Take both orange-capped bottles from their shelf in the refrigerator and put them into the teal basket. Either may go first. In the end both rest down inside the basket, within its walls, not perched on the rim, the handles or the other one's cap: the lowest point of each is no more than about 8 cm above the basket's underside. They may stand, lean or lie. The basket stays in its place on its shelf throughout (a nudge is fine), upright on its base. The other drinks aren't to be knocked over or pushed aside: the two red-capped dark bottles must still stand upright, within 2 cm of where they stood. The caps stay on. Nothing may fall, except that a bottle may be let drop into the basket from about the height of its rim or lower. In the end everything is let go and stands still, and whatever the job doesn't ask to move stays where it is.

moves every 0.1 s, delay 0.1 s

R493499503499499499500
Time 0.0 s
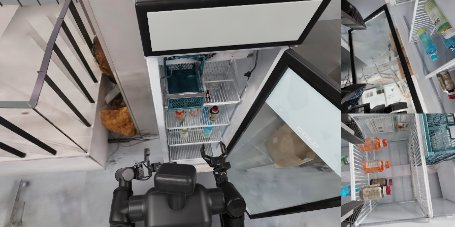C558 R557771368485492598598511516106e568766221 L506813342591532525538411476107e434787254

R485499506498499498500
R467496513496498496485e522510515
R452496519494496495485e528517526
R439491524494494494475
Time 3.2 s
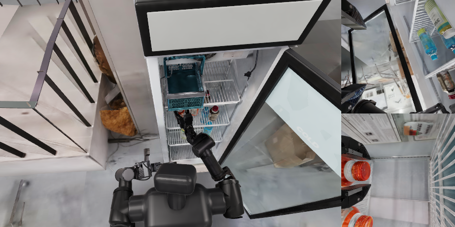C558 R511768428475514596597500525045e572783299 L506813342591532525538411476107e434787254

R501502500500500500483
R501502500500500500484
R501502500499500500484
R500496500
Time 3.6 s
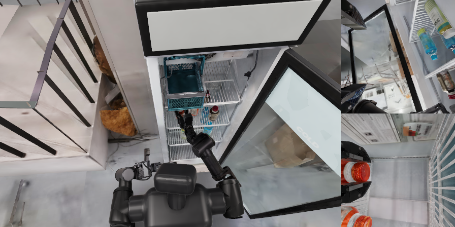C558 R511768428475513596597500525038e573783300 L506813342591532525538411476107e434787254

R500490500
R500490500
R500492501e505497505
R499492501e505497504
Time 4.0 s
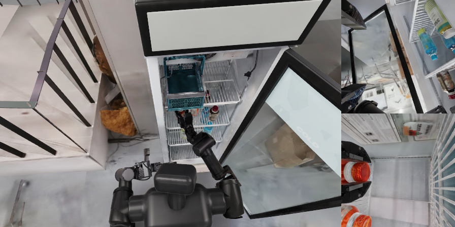C558 R511767428475516595597500526038e573782301 L506813342591532525538411476107e434787254

R500492501
R499493500
R499493500
R499495500
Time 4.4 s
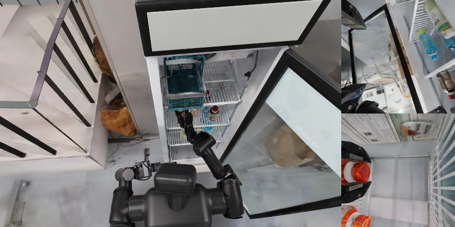C558 R511767428475516596597500525038e574782301 L506813342591532525538411476107e434787254

R500496500
R500498500
R500499501
R500499501
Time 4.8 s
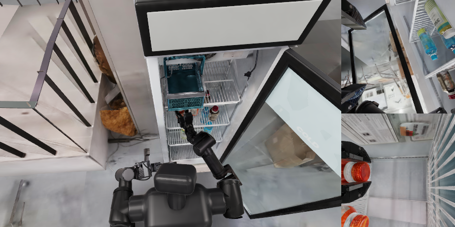C558 R511766428475515596597500526038e574782301 L506813342591532525538411476107e434787254

hold
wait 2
R502500492501500500490
R504500485
R510498466502500500490
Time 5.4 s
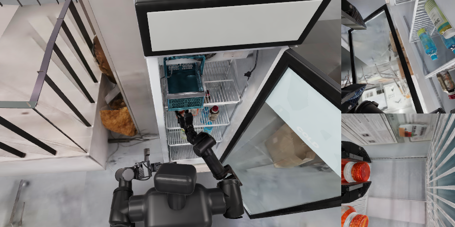C558 R511765426475514596597500526038e576782299 L506813342591532525538411476107e434787254

R515496451503500500490e530503463
R517493441501497500490e538498457
R516489436499493500490
R518479443498490499490
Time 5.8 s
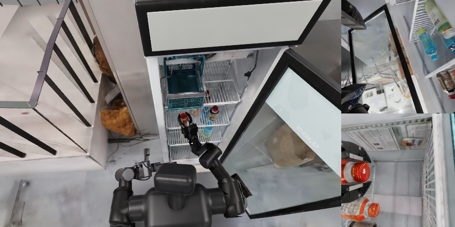C558 R516763406472512595596500529038e587782286 L506813342591532525538411476107e434787254

R519475451497487498490
R522459462499485498490
R524450469499483498490
R525438480501485498490
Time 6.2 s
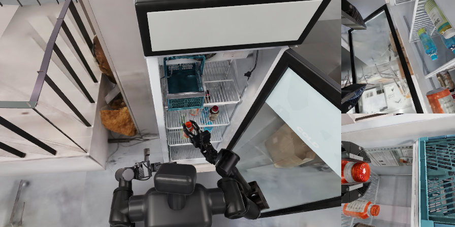C558 R521751386451518585587502550038e602775277 L506813342591532525538411476107e434787254

R524433488502487498490
R518428495504491499490
R514428500503495499490
R507429502502498500490
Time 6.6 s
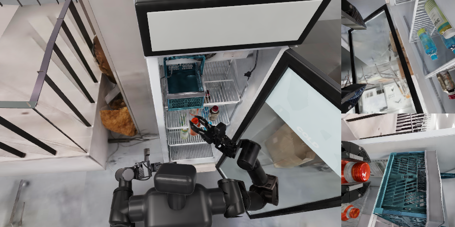C558 R527726379435518574576501566038e614761289 L506813342591532525538411476107e434787254

R505429503
R501430501503503501490e531421514
R500430502503505501490e528414499
R496441500503506500490
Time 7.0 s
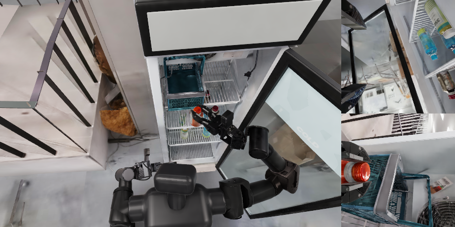C558 R527697378435516575576500565038e626734301 L506813342591532525538411476107e434787254

R501460503502506500490
R501460503502506501490
R500467503501505501490
R494453502502507501490
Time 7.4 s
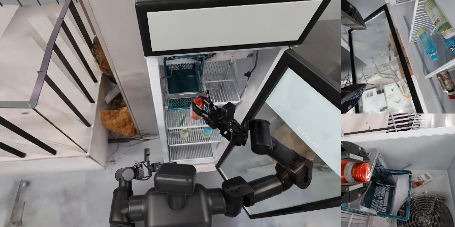C558 R527680379442514580581500559038e628714305 L506813342591532525538411476107e434787254

R493442506502511501490
R488437511503512501490
R489447518502513501490
R488463527501514501490
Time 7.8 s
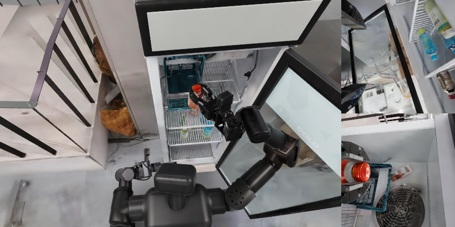C558 R524658383455511589589499545038e615702324 L506813342591532525538411476107e434787254

R489472535502515501490
R488487548501514500490e473475512
R488495556500515500490e474478510
R494506552499513499490
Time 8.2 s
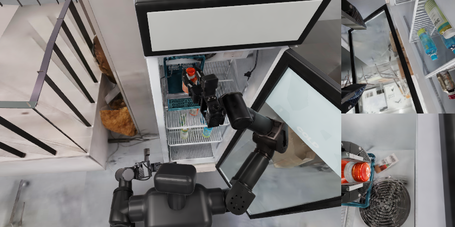C558 R519648399475508596597500526038e602692333 L506813342591532525538411476107e434787254

R494515543498509499490
R500525533496507500490
R499534523495505500490
R501549516492504499490e505510501
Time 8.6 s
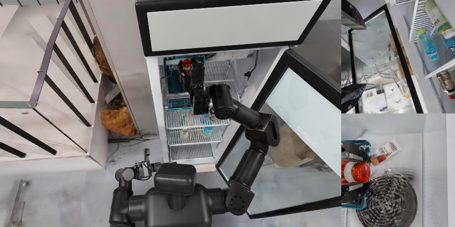C558 R517655414487511598599500514038e595691337 L506813342591532525538411476107e434787254

R500561511490503498490e508512500
R502560516489502497490
R500554521489501498490
R500545535491502499490
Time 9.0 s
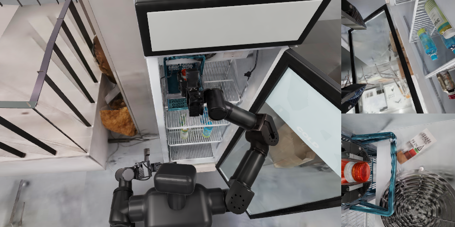C558 R517677420490525596599499511038e596696338 L506813342591532525538411476107e434787254

R498540546492501499490
R499532551494501499490
R501525552497502499490
R501517544
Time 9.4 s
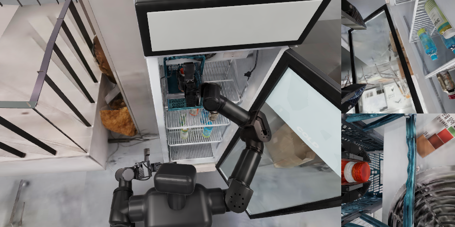C558 R515691438491534594599500510038e591699341 L506813342591532525538411476107e434787254

R501514536
R502509524
R502507515
R502503508500500500529
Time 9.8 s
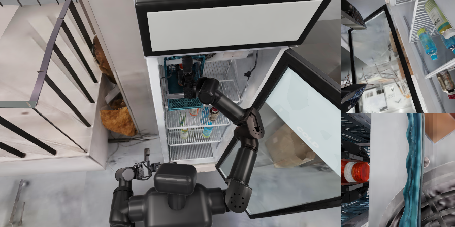C558 R515696450491534593600500509038e585699344 L506813342591532525538411476107e434787254

R502501503500500500529
R502501501500500500523
R502502501499501500509
R502502501
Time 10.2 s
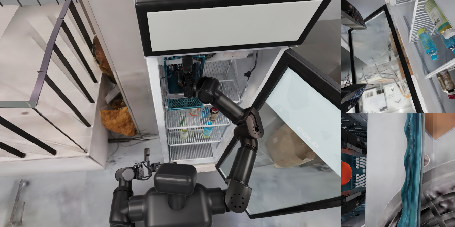C558 R515696452491534594600500510064e584699344 L506813342591532525538411476107e434787254

R502502501
R501502500
hold
hold
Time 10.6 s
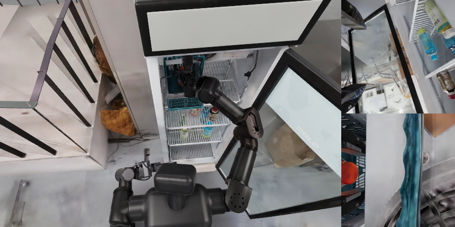C558 R516696452492535593600500509065e585699344 L506813342591532525538411476107e434787254

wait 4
R501497493
R502494486
R502486470502499500500
R503480456502498500500
R502476444503496500500
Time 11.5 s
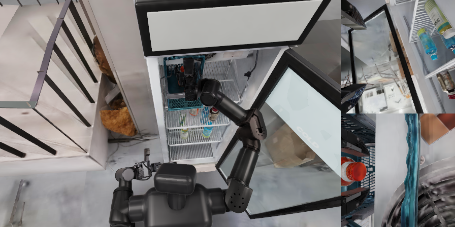C558 R517693443492535593600500509065e589699342 L506813342591532525538411476107e434787254

R503475439504496500500
R504476437505495501500
R505478436505494501500
R508482436505494501500
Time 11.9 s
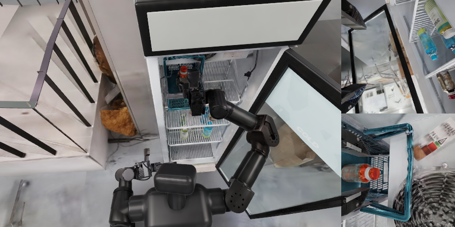C558 R518685418486531594599500514065e600699336 L506813342591532525538411476107e434787254

R509484436505493501500
R510494444505491501500
R512501451505490501500e540504462
R511516461504489501505e541509457
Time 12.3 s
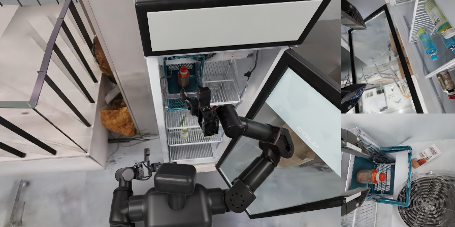C558 R522681394475525594597500525065e613700325 L506813342591532525538411476107e434787254

R510523469504489501505
R508543477501490500500
R508554482501490500500
R504565489500493499500
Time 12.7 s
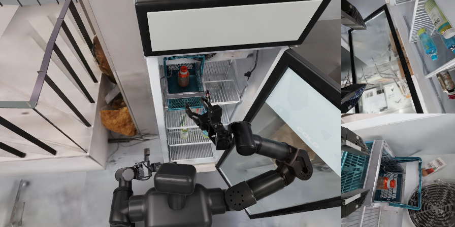C558 R525692382460520590591500541070e627706306 L506813342591532525538411476107e434787254

R503570495499497499500
R497574496499500500500
R497574498499503501500
R498574498499505502500
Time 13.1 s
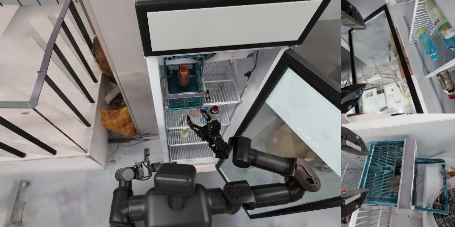C558 R527717382459517590591498542070e633712292 L506813342591532525538411476107e434787254

R502572501500507502500
R512568505500506502500
R524563511500505502500
R534558519501504502500
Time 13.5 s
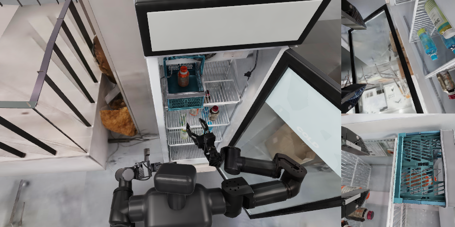C558 R530742384466511593594499534070e631722295 L506813342591532525538411476107e434787254

R538555523502504501500
R533545528501504500500
R523536530501503500500
R510523538502504500500e490527512
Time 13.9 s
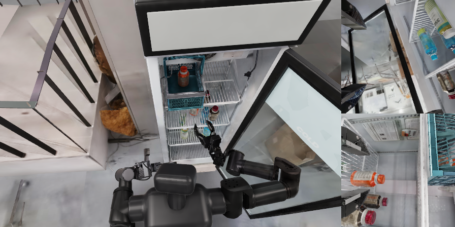C558 R543761394471508595596500529070e630727295 L506813342591532525538411476107e434787254

R502520543501504500500e486531516
R495509542
R494505539
R494498527
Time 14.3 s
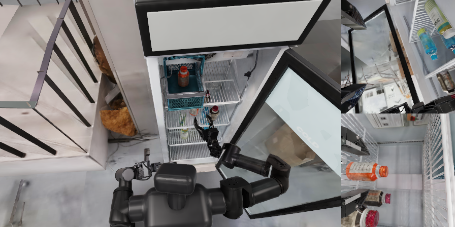C558 R544769410474507596597500526070e626737301 L506813342591532525538411476107e434787254

R496498517
R498499508
R498498502
hold
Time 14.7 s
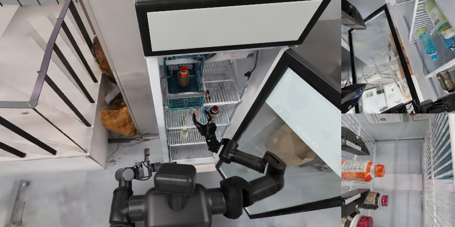C558 R543768416475507597597500525070e623740305 L506813342591532525538411476107e434787254

hold
hold
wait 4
R498500507500501500500
R496500514
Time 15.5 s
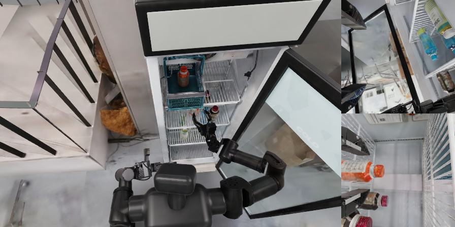C558 R543768417475507597597499525070e622740306 L506813342591532525538411476107e434787254

R491499528
R489499539
R489497539
R493498534
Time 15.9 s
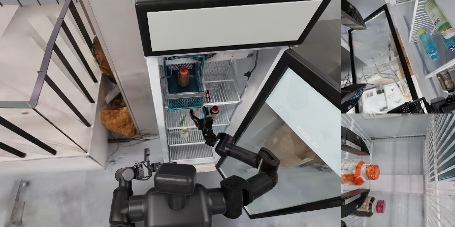C558 R539768428475507597597500525070e617743312 L506813342591532525538411476107e434787254

R495499523500501500485
R497500515500501500485
R499500507500500500460
R500500503500500500462
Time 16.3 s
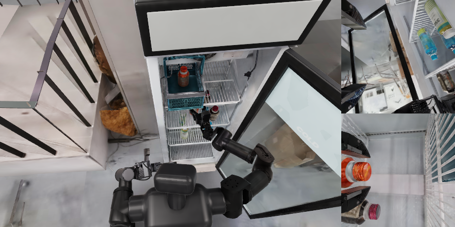C558 R537768436476507597597500524055e613745317 L506813342591532525538411476107e434787254

R500500501500500500472e499504498
R501502500499501500484
R500503499499500500485
R500503499500500500485
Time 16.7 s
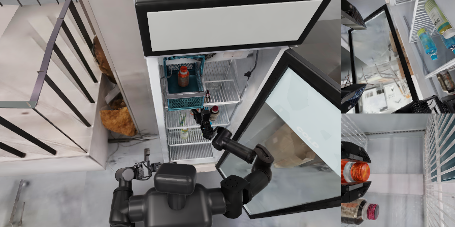C558 R537767437476507597597500524037e612746316 L506813342591532525538411476107e434787254

R500502500500500500485
R500496500
R500490500
R500491500
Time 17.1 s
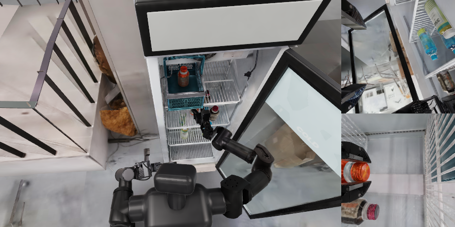C558 R537767437476507597597500524037e613746317 L506813342591532525538411476107e434787254

R500492501
R500492501
R500492501
R500492501
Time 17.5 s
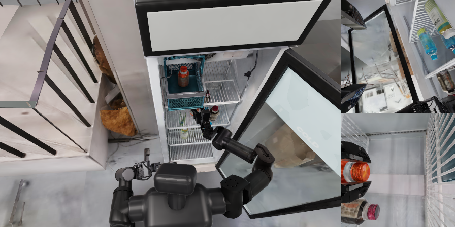C558 R537767437476508597597500524037e613745316 L506813342591532525538411476107e434787254

R501494501
R501496501
R500497500
R500498500
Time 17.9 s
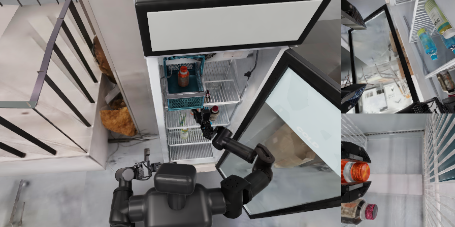C558 R537765437476508597597500524037e613745316 L506813342591532525538411476107e434787254

hold
hold
R502499493
R505499485
R510499466501499501490
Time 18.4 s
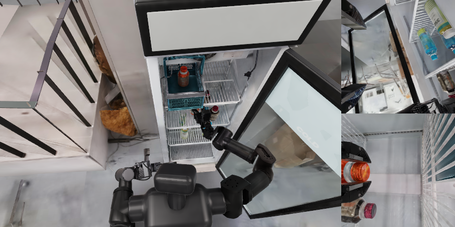C558 R538764435476507597597500524037e615744315 L506813342591532525538411476107e434787254

R513499450502499501490
R514500439499499500490
R513497434497497500490
R509490438496496499490
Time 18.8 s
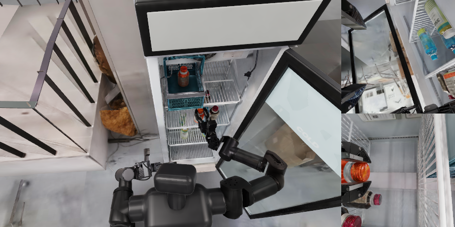C558 R544762415475505597597500525037e624737304 L506813342591532525538411476107e434787254

R505489443494496498490
R494482452493495499490
R486478460493495498490
R473463466495494498490
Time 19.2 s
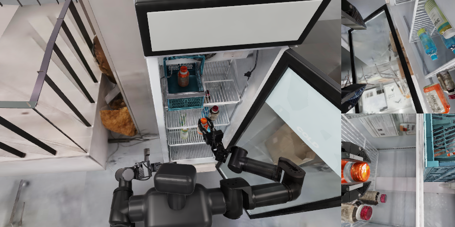C558 R545756394470514595595500530037e632723291 L506813342591532525538411476107e434787254

R465453469496493499490
R463442475498493499490
R468438481499493499490
R476430488502494499490
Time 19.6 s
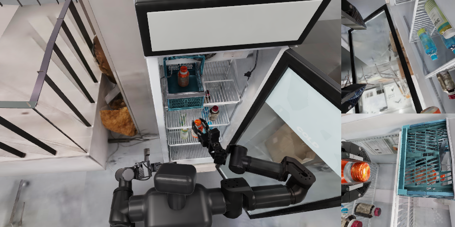C558 R532738383463522590593501538037e633715289 L506813342591532525538411476107e434787254

R485428493503495499490
R493426497504497500490
R497424500504500501490
R498425501504503502490e482512548
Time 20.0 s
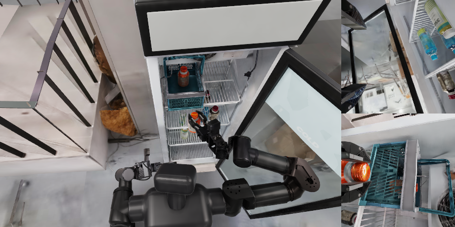C558 R526711380458522588590500543037e631712296 L506813342591532525538411476107e434787254

R497425500505503502490e473510560
R496427501504504503490
R496426502505506502490
R492430504504506501490
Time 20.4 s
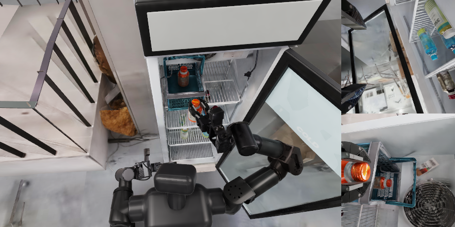C558 R526682380464516592593500536037e621711316 L506813342591532525538411476107e434787254

R491433506503506501490e469453525
R491444513503506501490e475455513
R493452519503506501490
R490469530501506500490
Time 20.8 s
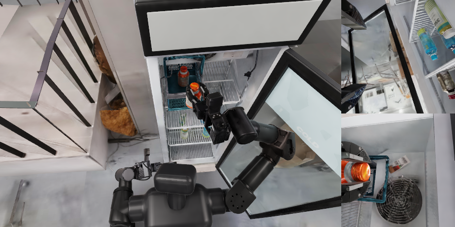C558 R523656384472510595596500528037e609695328 L506813342591532525538411476107e434787254

R490477538501506500490
R490492549501506500490e484485506
R490499556500506500490e485489505
R494512550498506499490
